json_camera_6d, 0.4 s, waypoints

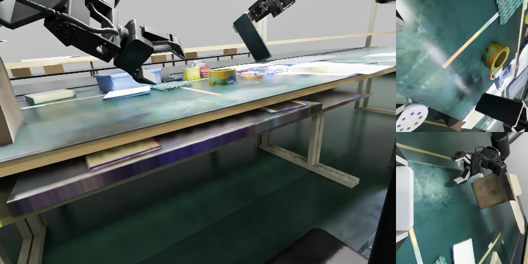R 140 -341 666, -72 64 -26, -36 -4 93, 78. L -64 -143 483, 65 21 74, 74 -42 -53, 90. Camera 126, -9 -93 -35
{"right": {"position": [0.140, -0.341, 0.666], "rotation": [-0.589, -0.765, -0.260, -0.364, -0.037, 0.931], "gripper": 0.078}, "left": {"position": [-0.064, -0.143, 0.483], "rotation": [-0.202, -0.883, 0.424, 0.736, -0.422, -0.529], "gripper": 0.090}}

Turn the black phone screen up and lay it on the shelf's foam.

{"right": {"position": [0.113, -0.354, 0.649], "rotation": [-0.385, -0.914, -0.131, -0.412, 0.043, 0.910], "gripper": 0.038}, "left": {"position": [-0.031, -0.175, 0.528], "rotation": [-0.207, -0.951, 0.231, 0.615, -0.310, -0.725], "gripper": 0.090}}
